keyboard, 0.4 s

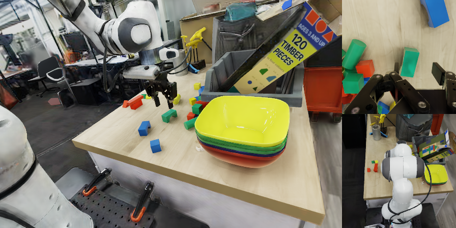R -84 288 608, 0 100 1, -82 -1 57, 60. Camera 356, -9 48 87, 98 19 0

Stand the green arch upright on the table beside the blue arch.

> d2 f2 w1 e1 x1
